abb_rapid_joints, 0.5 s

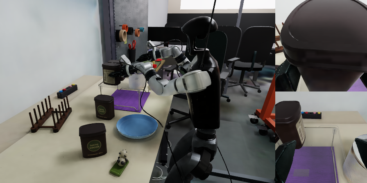R joints -34 -59 -24 -17 80 67 -24, 372 -242 248, 96 9 -26, 9 -100 -1, 85. L joints -78 -17 -3 32 -14 41 45, 460 -49 199, 96 1 -27, 1 -100 0, 65. Camera -10 859 506, 31 -87 -38, -94 -34 0
T_ROB_R: MoveAbsJ [-34.0,-58.7,-23.8,-17.4,80.5,67.3,-24.3], vmax, fine, tool0;
T_ROB_R: g_MoveTo 84.7;
T_ROB_L: MoveAbsJ [-78.1,-17.0,-2.6,31.7,-14.3,41.4,45.1], vmax, fine, tool0;
T_ROB_L: g_MoveTo 65.2;

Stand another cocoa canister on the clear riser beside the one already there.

T_ROB_R: g_MoveTo 85.2;
T_ROB_L: MoveAbsJ [-77.0,-17.1,-3.1,32.3,-14.0,39.9,44.8], vmax, fine, tool0;
T_ROB_L: g_MoveTo 85.4;
